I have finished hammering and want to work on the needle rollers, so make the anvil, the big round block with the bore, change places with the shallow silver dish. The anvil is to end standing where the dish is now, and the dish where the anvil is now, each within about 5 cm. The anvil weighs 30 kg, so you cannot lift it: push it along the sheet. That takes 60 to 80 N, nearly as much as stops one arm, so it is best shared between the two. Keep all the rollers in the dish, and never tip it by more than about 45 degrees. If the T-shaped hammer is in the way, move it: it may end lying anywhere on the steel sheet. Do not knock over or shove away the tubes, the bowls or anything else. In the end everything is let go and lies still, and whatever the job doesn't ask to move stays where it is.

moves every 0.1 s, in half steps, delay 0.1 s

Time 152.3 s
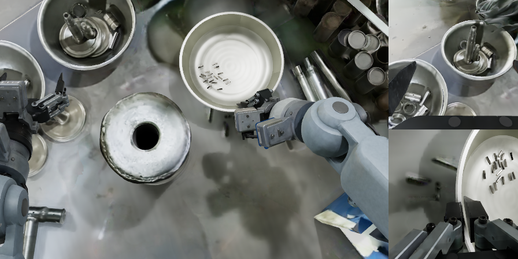C581 R524777309457585531484459590005e602675218 L426732316501556583600500499102e425691163

R532498359500524502496
R524502354498522502496
R507508348498522502496
R500512351498522500496
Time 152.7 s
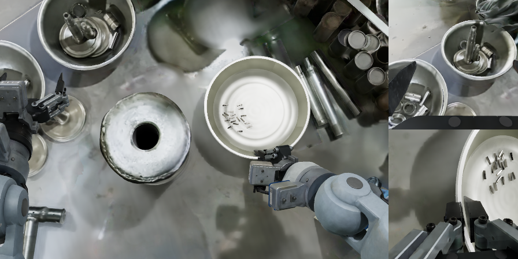C581 R532777283463585539501459591005e614668196 L426732316501556583600500499102e425691163

R494514369498518502496
R494518389498516502496
R499530437498510500496
R497542472
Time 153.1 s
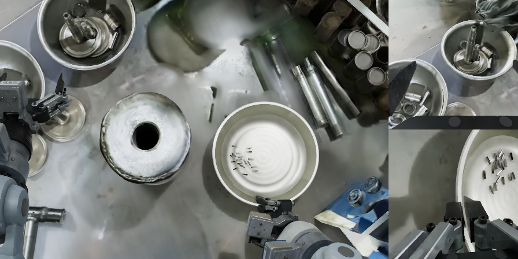C581 R533781257469585544516459590005e614665178 L426732316501556583600500499102e425691163

R500538496
R500530496
R498516496500498500532
R498508496500498500532
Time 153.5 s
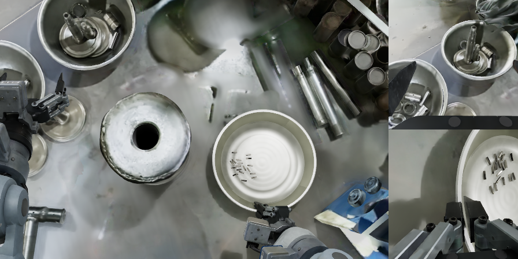C581 R533786256470585544516459590008e612667176 L426732316501556583600500499102e425691163

R501506494498498500526e495504491
R499504492498500500509e495502491
R501504494
R501504492
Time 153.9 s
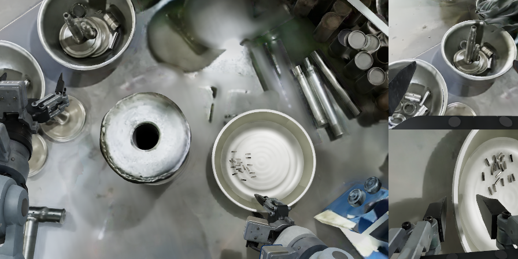C581 R533787256469584544516459590036e611668176 L426732316501556583600500499102e425691163

R499504492
R500502496
R500502496
hold
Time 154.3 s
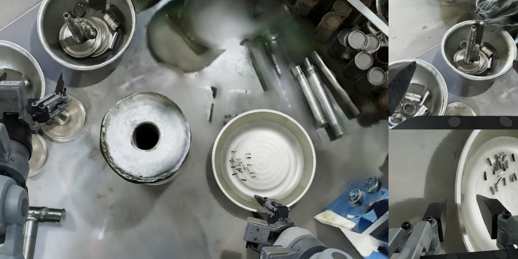C581 R533787256469585544516460590036e611668176 L426732316501556583600500499102e425691163

hold
hold
hold
R505486492 L508504479500516502489
R512472485 L515510459500532502489
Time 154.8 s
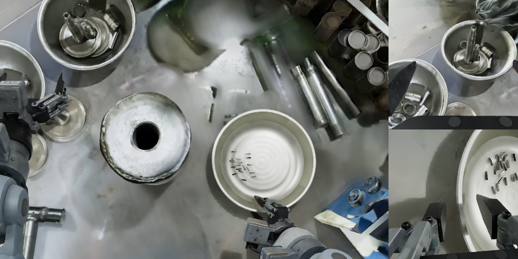C581 R533787255470585543516460590036e612667175 L427732316502556583600500497100e423689162

R517444476 L516520431499548506473
R521424470 L523522418499558508479
R475422475501506512491 L522528410499560508468
R429428486501512524491 L524530410499562506478e397424489
